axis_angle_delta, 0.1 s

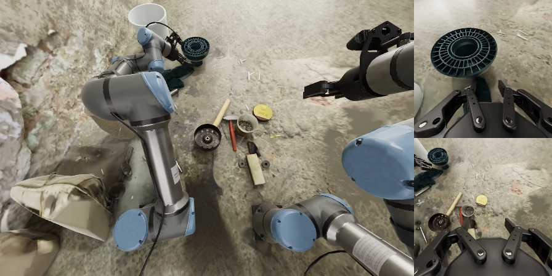R 376 -323 401, 45 -3 -89, -2 -100 2, 88. L 889 142 91, 38 -53 -76, -81 -58 0, 57. Camera 77 14 769, 40 0 -92, 0 -100 0

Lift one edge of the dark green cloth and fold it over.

left position: 0.7 -0.4 -1.3; rotation: 0.31 0.93 0.18 0.1; gripper: 5.7
